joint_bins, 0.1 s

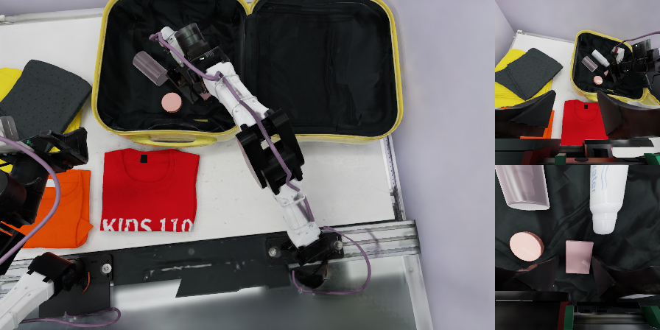R joints 25 134 111 -39 -7 -12, 478 -64 35, 37 31 -87, 63 -78 -1, 69. L joints -29 48 44 -14 -23 -21, 294 207 254, 96 -7 -28, -1 -97 23, 91. Camera 66 -159 885, 20 -2 -98, -10 -100 0

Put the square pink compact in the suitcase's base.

128 126 133 119 129 129 195 128 128 128 128 128 128 255
